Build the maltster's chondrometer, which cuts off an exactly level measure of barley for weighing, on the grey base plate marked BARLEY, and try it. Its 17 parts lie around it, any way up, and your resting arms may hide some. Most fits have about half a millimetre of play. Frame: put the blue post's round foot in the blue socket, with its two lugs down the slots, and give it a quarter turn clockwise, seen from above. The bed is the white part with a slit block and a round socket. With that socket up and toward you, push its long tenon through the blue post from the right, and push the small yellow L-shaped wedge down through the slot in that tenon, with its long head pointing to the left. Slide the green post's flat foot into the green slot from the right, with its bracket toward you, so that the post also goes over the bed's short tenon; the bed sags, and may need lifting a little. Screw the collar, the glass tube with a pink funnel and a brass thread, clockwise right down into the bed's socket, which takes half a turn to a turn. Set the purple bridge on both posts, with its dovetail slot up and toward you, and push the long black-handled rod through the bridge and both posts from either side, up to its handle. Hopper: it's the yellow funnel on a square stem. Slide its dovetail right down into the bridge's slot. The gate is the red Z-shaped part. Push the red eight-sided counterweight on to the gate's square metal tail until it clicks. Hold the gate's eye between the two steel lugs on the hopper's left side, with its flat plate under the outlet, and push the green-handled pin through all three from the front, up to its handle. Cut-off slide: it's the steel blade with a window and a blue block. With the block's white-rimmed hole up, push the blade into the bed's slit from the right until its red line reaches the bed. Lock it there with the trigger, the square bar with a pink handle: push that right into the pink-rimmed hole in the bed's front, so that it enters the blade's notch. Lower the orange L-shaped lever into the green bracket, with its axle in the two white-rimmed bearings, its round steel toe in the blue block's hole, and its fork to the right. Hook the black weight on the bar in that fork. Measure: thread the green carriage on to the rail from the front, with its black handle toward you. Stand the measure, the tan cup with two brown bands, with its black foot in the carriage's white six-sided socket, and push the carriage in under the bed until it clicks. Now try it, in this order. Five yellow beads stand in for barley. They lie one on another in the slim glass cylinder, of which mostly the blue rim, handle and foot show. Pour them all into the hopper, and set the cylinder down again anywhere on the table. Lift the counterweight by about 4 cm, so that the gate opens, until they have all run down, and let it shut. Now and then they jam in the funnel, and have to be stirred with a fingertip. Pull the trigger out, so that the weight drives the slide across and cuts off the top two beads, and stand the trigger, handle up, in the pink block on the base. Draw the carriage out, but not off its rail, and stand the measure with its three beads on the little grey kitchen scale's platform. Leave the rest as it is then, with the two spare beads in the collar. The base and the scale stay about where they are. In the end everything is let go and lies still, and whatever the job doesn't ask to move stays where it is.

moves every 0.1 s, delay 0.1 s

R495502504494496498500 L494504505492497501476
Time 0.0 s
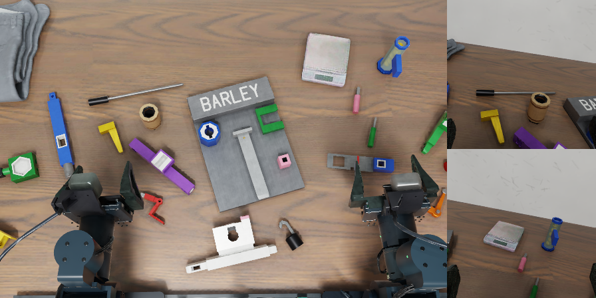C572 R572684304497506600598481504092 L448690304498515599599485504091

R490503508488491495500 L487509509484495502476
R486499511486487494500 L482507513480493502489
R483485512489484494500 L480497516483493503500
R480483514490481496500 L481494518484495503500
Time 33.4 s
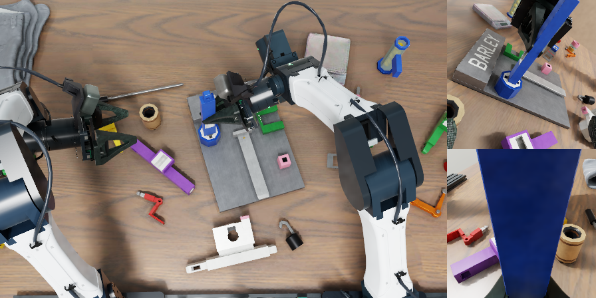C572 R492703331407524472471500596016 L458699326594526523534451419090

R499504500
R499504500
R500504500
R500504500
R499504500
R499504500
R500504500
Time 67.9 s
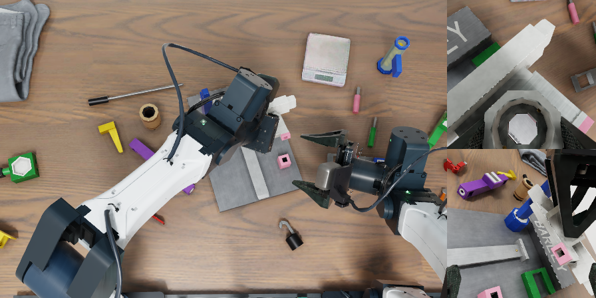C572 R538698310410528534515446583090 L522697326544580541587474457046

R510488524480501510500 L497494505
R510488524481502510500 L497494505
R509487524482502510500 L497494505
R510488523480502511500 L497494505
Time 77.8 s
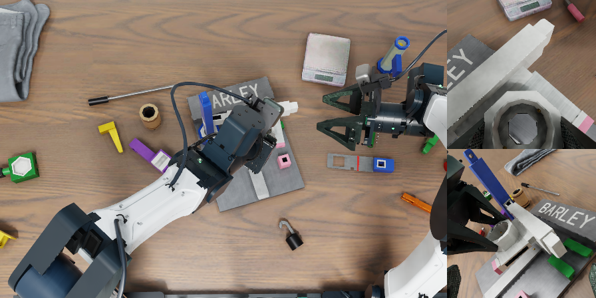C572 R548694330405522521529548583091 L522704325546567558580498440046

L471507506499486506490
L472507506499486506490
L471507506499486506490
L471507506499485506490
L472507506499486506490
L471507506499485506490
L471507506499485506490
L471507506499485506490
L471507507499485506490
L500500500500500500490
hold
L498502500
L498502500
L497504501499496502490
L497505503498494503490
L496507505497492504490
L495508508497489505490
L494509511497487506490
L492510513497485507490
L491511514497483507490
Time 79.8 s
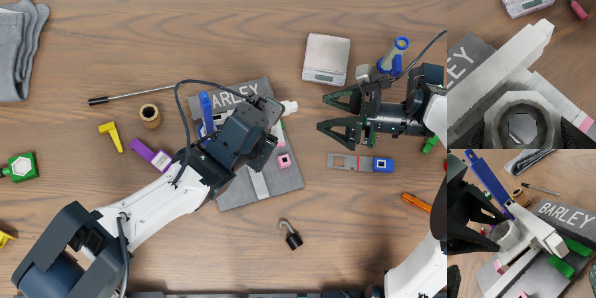C572 R548694330405522521529548583091 L522705327541570558582499443046

L490512514497483507490
L486511512498485506490
L482510508499487505490
L479510506499489505490
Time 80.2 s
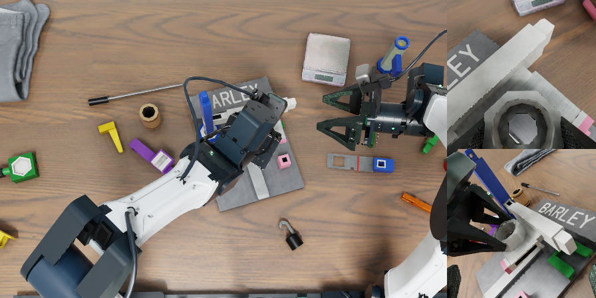C572 R548694330405522521529548583091 L522705328538571559584500446046

L476511505499489505490
L473510504499489505490
L470511502498489505490
L467511502498489505490
L464512502498488506490
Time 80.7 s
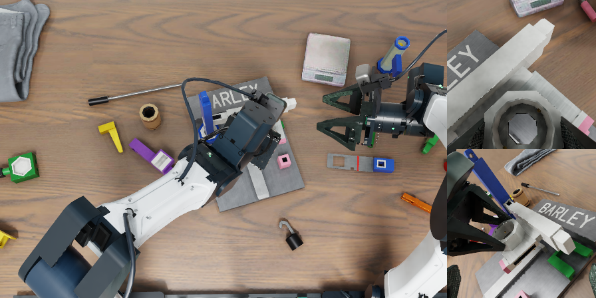C572 R548694330405522521529548583091 L522705327540570559583499445046

L462512502498487506490
L460512503498486507490
L460512504498485508490
L463512505498484507490
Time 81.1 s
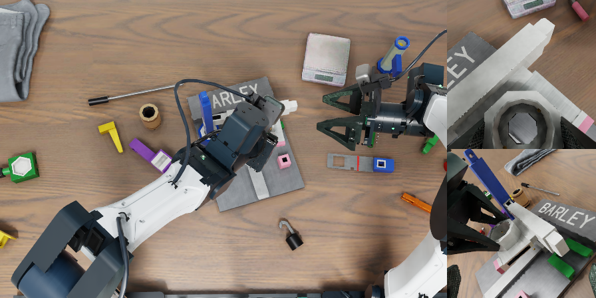C572 R548694330405522521529548583091 L522704326544569557581498441046

L466511505498484507490
L468510505498484507490
L468510505498484507490
L468510506498484507490
L468510506498484507490
L468510505498484507490
L468510506498484507490
L468510506498484507490
L468510506498484507490
L468510506498484507490
L468510506498484507490
L468510506498484507490
L468510505498484507490
L468510506498484507490
L468510506498484507490
L500500500500500500490
hold
L498502500
L497502499
L497504501499497502490
L497505503498495503490
L496507505497492504490
L495508507497490505490
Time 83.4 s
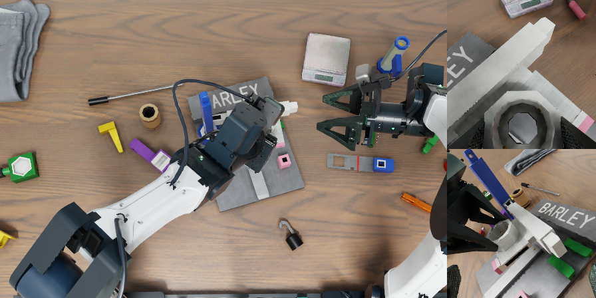C572 R548694330405522521529548583091 L522704326544569557580498440046

L494509510497488506490
L492510512497485506490
L491511513497484507490
L490512513497483507490
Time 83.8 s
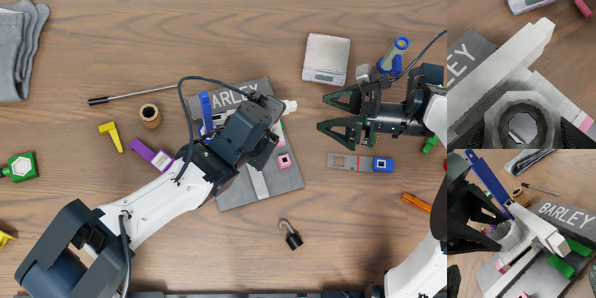C572 R548694330405522521529548583091 L522705327540572557583499444046

L485511511498485506490
L481510508499487505490
L479511506499489505490
L476511504499489505490
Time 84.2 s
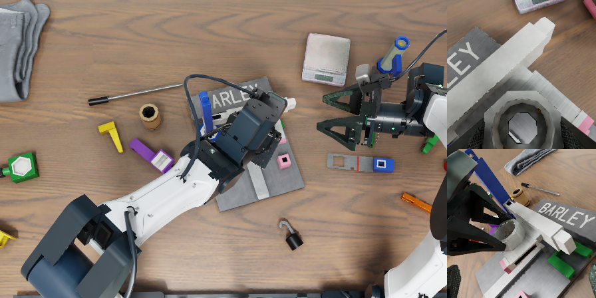C572 R548694330405522521529548583091 L522705327537572558584500446046

L472511503498489505490
L470511502498489505490
L467512502498489506490
L464512501498488506490
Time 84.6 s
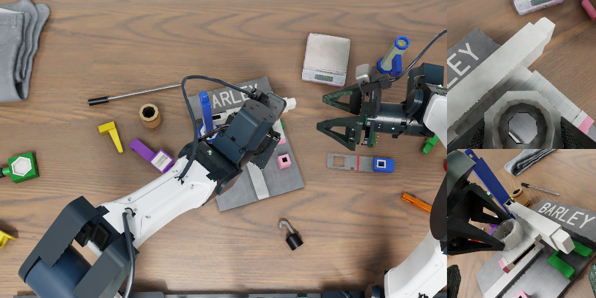C572 R548694330405522521529548583091 L522705327539571558584499445046

L462512502498488507490
L460512502498487507490
L460513504498485508490
L463512504498485508490
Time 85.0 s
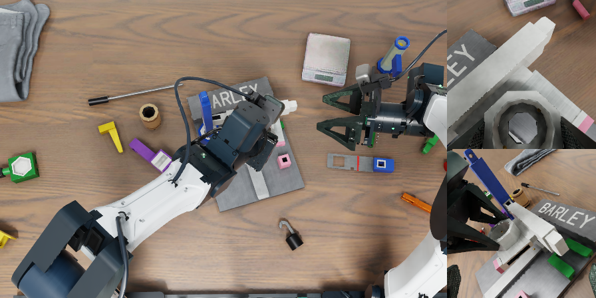C572 R548694330405522521529548583091 L522704326544570556581497441046

L466511504498485508490
L467511504498485507490
L467511505498484507490
L467511505498484507490
L467511505498484507490
L467511505498484507490
L467511505498484507490
L467511505498484507490
L467511505498484507490
L467511505498484507490
L467511505498484507490
L467511505498484507490
L467511505498484507490
L467511505498484507490
L467511505498484507490
L500500500500500500490
hold
L497502500
L497502500
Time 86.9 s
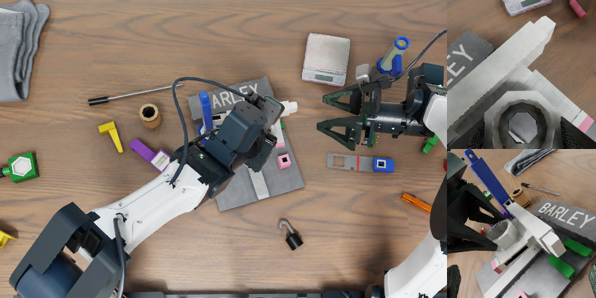C572 R548694330405522521529548583091 L522704325544570556580497440046

L497503501499496502490
L497505503498494503490
L496507505498492504490
L495508508498490506490
L493510511497487507490
L492511513497485507490
L491511513498484507490
L490512513498484508490
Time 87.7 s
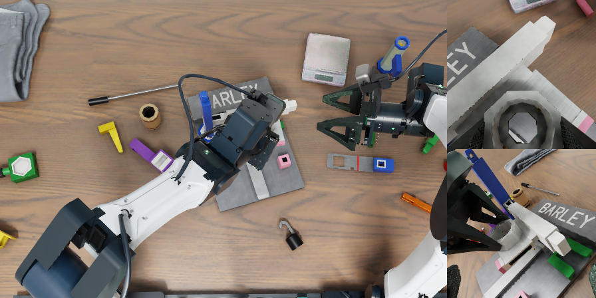C572 R548694330405522521529548583091 L522705327539572557583499444046

L486512511498486507490
L481511508499488506490
L479511505499489505490
L476511504498490506490
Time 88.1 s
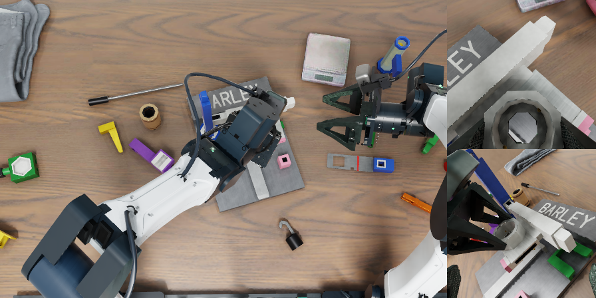C572 R548694330405522521529548583091 L522705328536573558585500447046

L474511503498490506490
L471511502498490505490
L470511501499491505490
L467512500498490506490
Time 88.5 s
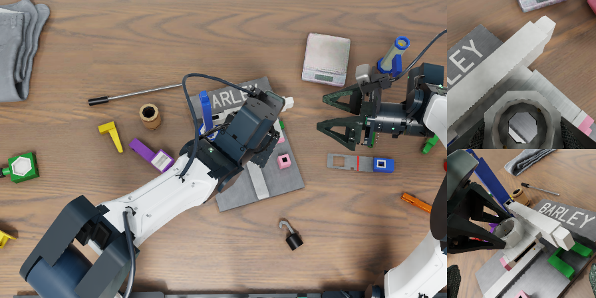C572 R548694330405522521529548583091 L521705327538572558585499447046

L465512500498490507490
L463512501498489507490
L463513502498488508490
L466511502498488507490
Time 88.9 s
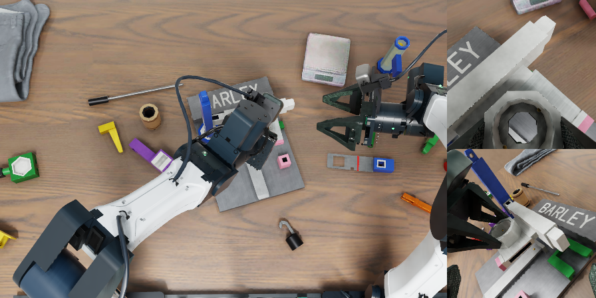C572 R548694330405522521529548583091 L521704326541571557583498444046

L469510501498488507490
L469510502498488507490
L469510502498487507490
L469510502498487507490
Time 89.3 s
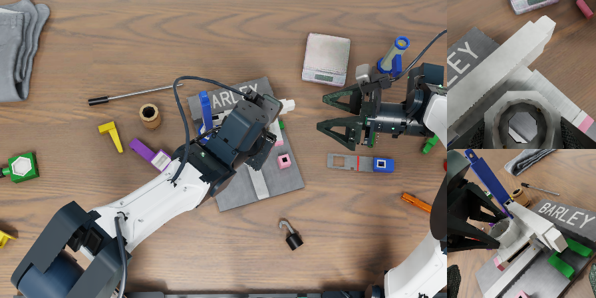C572 R548694330405522521529548583091 L521704326542571557582497443046

L469510503498487507490
L469510503498487507490
L469510503498487508490
L469510503498487508490
L469510503498487507490
L469510503498487507490
L469510503498487508490
L469510503498487508490
L469510503498487507490
L469510503498487507490
L500500500500500500490
hold
L497502499
L497502499
L499503501499497502490
L500504502498496503490
L500505504498494504490
L500505507498491505490
L499506509498489505490
L499506510498489506490
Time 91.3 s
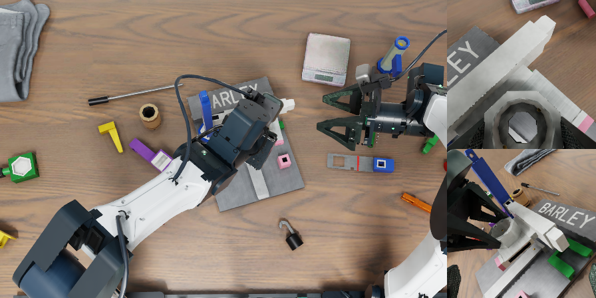C572 R548694330405522521529548583091 L521704327539572557584498445046

L498505508498490505490
L498505506499492504490
L498504505500493503490
L498504505500493503490
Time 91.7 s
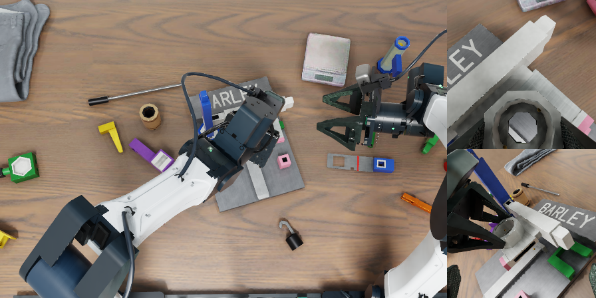C572 R548694330405522521529548583091 L521705328536573557585499447046

L498504505499493503490
L498504505499493503490
L497504504500495502490
L497503503500496502490
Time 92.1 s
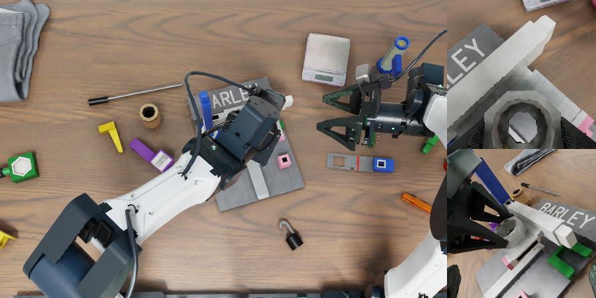C572 R548694330405522521529548583091 L521705329533574559587500451046

L498503501
hold
L502501500
hold
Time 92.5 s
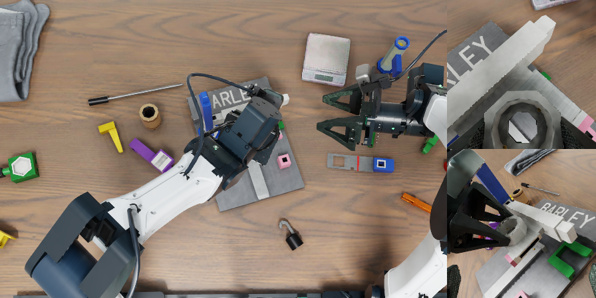C572 R548694330405522521529548583091 L520706329530574560589501454046

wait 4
L498501500
L495502500500502500490
L492502499
L491502496
L488502495
L487502494
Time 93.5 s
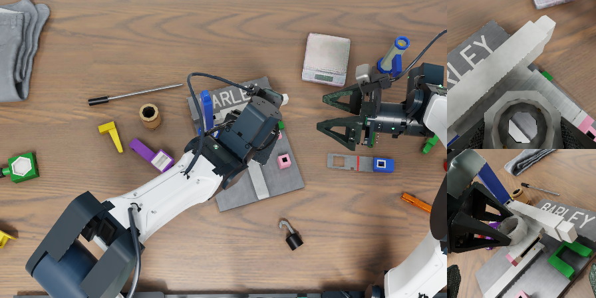C572 R548694330405522521529548583091 L520706329530575560588502453046

L485502494
L484502494
L484502494
L483502494
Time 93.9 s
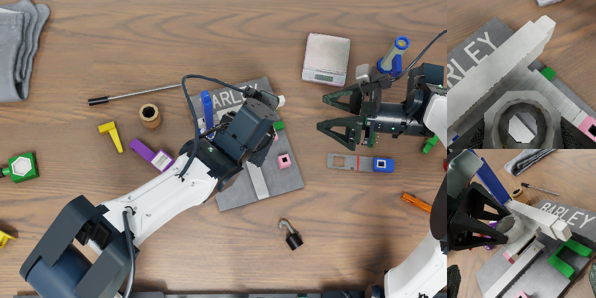C572 R548694330405522521529548583091 L517706328530575560588502453046

L486502495
L489502496
L490502497
L490502496
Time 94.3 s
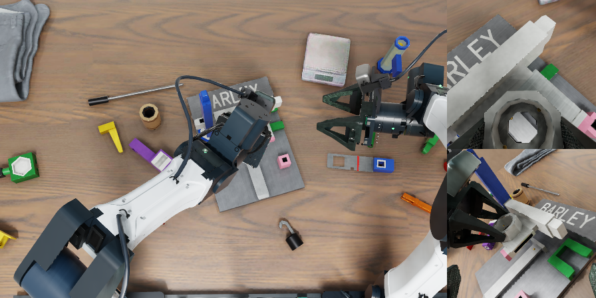C572 R548694330405522521529548583091 L516706328530574559588502453046

L490502497
L490502497
L493502497
L496503498
L497503499
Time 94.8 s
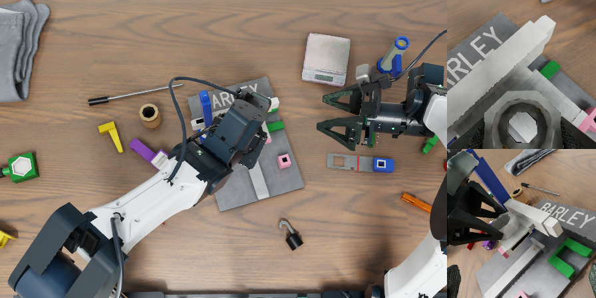C572 R548694330405522521529548583091 L515706327532574559588501452046

L498502499
L498503500
L498502500
L498503500
L498502500
L498502500
L498502500
L498502500
L498502500
L498502500
L499502500500501500490
L500501500
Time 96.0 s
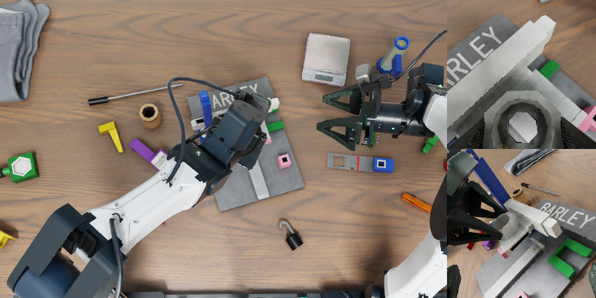C572 R548694330405522521529548583091 L514706327532574559587501451046

L500501500500502500514
L500501500500501500514
L500501500500501500512
L504499499
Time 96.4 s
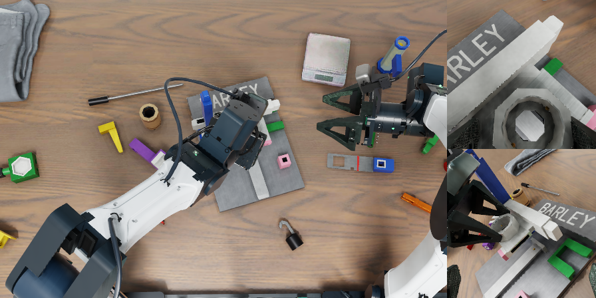C572 R548694330405522521529548583091 L513706327532574559588500452059

L504499499
L504499499
L503494495
L502490491
L496478482
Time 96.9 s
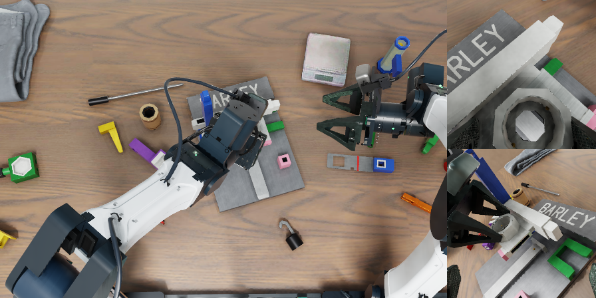C572 R548694330405522521529548583091 L513706326532575558587500451059

L491466474
L495468482502501498500
L502477493503501497500
L507491497
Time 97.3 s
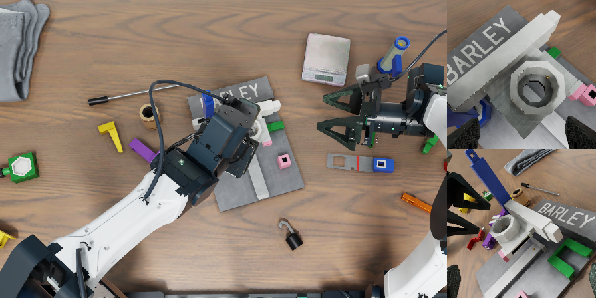C572 R548694330405522521529548583091 L508699321531575559588502452059

L508495497
L508494497
L508494497
L508494498
L507494499
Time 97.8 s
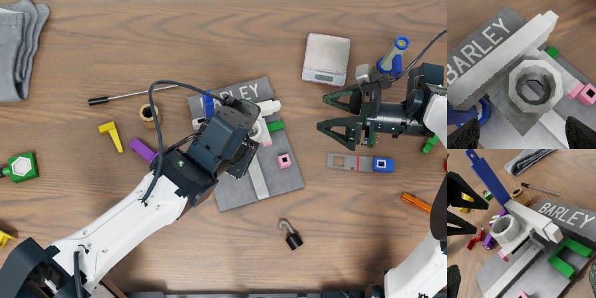C572 R548694330405522521529548583091 L509699320531575558587502451059

L505494500
L504494501
L504494501
L504494502
L503495502
